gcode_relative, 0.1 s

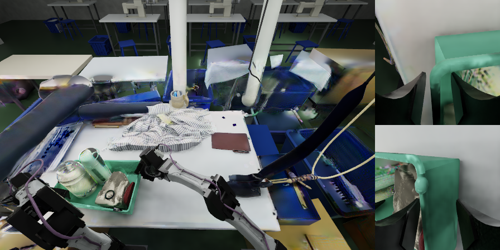R 331 283 73, 39 62 -68, -6 -72 -70, 53. L 179 600 71, 17 30 -94, 98 -11 15, 36. Camera -76 16 858, 70 3 -71, 3 -100 -1

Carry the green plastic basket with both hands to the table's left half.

T1 G91 G1 X-0.3 Y0.3 Z-0.1 A0.0 B0.0 C0.0 S52.6
T2 G91 G1 X-0.6 Y0.3 Z-0.1 A0.0 B0.0 C0.0 S39.2
